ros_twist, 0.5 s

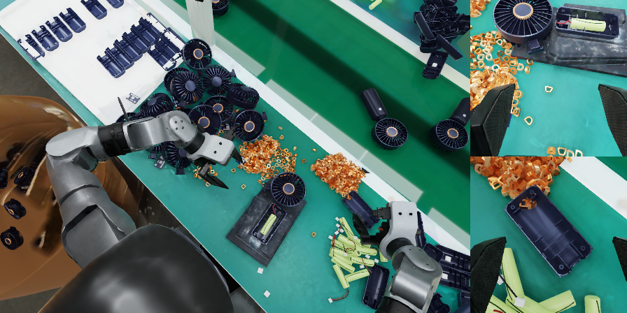R 395 -182 56, 47 45 -76, 67 -74 -2, 81. L 235 112 100, 20 -74 -65, -96 -27 2, 64. Camera 117 -10 708, 23 23 -95, 70 -72 0

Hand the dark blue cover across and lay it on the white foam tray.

right_twist: {linear: {x: 0.008, y: 0.006, z: -0.023}, angular: {x: -0.03, y: 0.03, z: -0.02}}
right_gripper: {position: 0.082}
left_twist: {linear: {x: 0.000, y: 0.000, z: 0.000}, angular: {x: 0.00, y: 0.00, z: 0.00}}
left_gripper: {position: 0.066}
